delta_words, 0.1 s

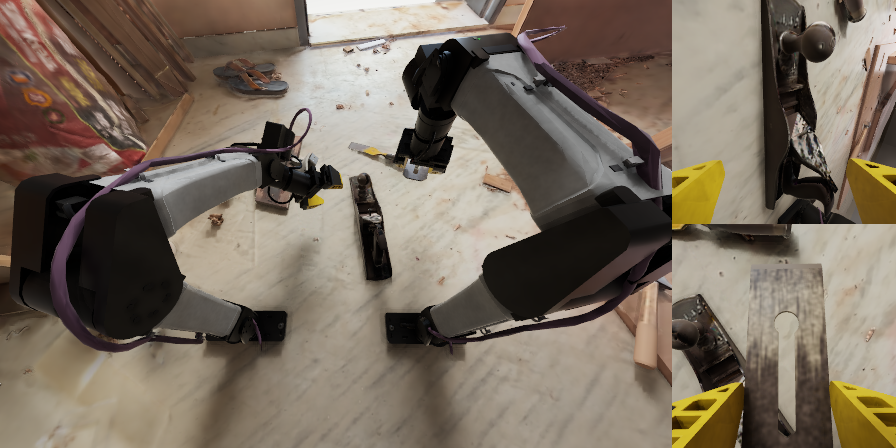R 201 370 312, 23 95 19, 92 -15 -37, 55. L -19 456 289, 74 66 12, 65 -75 13, 80. Camera 570, 0 92 39, 100 0 0

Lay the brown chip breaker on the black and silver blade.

R left 10 down 29 near 37 tipnear 10 ccw 17 tipleft 7 close 40 L left 91 down 11 away 18 ccw 13 tipleft 15 close 1
